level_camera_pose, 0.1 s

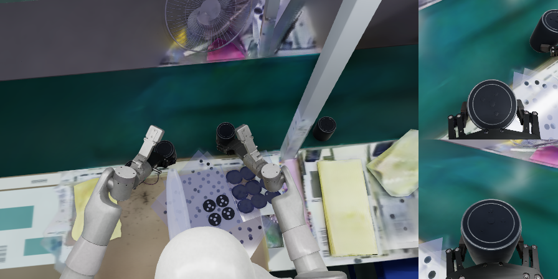R 44 1224 536, -54 41 74, 81 0 59, 70. L -178 1155 450, 31 70 64, 90 0 -45, 70. Camera 1293, -2 92 40, 100 2 0
R511806384446541574581500559070 L455789363531570564590500455070

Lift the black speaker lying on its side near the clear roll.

R510806382445541573580500561058 L452789357534571562588500452058
